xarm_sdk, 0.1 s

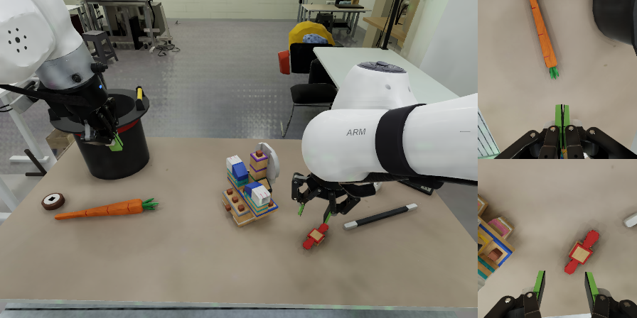R 331 -172 91, 3 9 -100, -30 -95 -9, 49. L 412 271 223, 19 -10 -98, 98 1 19, 0. Camera -64 7 562, 78 -1 -62, -1 -100 1
right.set_servo_cartesian([331.4, -172.2, 91.2, -174.6, -0.1, -17.8])
right.set_gripper_position(507)
left.set_servo_cartesian([412.2, 270.5, 222.8, 169.2, 5.7, 89.7])
left.set_gripper_position(0)

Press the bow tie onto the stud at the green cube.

right.set_servo_cartesian([326.0, -175.7, 83.1, -177.4, -3.4, -26.2])
left.set_servo_cartesian([412.2, 270.7, 222.8, 169.2, 5.7, 89.7])
